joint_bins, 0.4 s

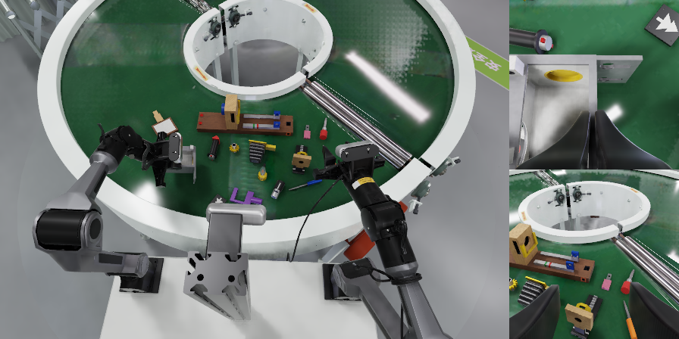R joints 16 42 -42 -1 27 1, 254 -227 293, 91 23 -35, 25 -97 2, 53. L joints 0 84 -56 -27 58 99, 290 208 113, 19 -40 -90, -98 -11 -16, 6. Camera -145 -39 921, 47 1 -88, 4 -100 1

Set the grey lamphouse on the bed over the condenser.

128 128 128 128 128 128 139 114 133 110 175 117 126 0
